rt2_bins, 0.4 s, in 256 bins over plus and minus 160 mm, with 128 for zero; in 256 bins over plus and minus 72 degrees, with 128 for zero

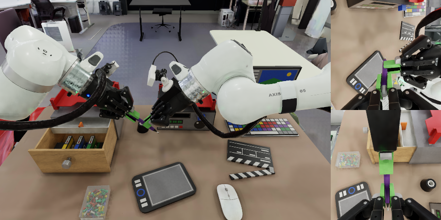R 451 64 181, 0 71 -71, 100 0 1, 11. L 450 105 208, 0 -70 -71, 0 -71 70, 12. Camera -9 15 598, 78 -1 -62, -1 -100 0

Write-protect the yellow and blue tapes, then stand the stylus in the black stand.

0 127 106 145 125 131 122 72 129 131 128 130 127 126 255
